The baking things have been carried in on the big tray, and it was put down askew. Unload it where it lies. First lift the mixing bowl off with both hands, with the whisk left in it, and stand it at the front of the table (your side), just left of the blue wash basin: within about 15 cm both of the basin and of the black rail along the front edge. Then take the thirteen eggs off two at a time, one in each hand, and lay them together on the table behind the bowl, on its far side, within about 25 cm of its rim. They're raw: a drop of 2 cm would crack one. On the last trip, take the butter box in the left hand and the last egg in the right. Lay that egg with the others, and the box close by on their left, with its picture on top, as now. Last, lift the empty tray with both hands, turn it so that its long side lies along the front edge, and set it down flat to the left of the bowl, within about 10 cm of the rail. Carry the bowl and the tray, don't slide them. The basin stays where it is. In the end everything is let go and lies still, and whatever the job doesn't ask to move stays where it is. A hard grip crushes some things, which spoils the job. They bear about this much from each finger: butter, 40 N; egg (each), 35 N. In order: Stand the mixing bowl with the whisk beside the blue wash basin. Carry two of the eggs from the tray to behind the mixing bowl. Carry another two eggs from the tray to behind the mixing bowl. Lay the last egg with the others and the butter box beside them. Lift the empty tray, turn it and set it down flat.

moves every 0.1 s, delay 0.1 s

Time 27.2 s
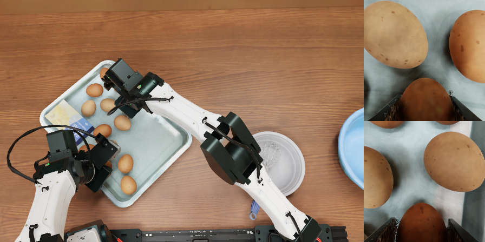C570 R459720344467590527562500578040 L445720292520595525579500439042

R484453513507500508500 L493459521509500503500
R492437516507502509500 L503449520507501501500
R500425517506503510500 L513448516504502500500
R512425516505505509500 L522455515502501498500
R505427519507504512500 L515471512
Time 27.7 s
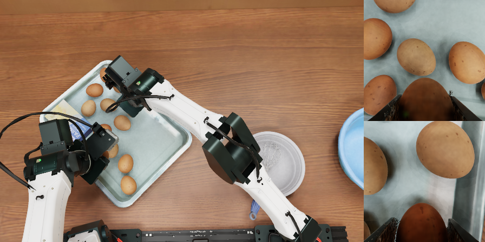C570 R464718343473593525564498577040 L447705297519593531577506436042

R496429518509503514500 L506486507500496499500
R503431512507503512500 L510486505498496499500
R515438508505505510500 L519483508497498499500
R527440508503508509500 L526481513498497498500
R533442511504510509500 L528487514497496498500
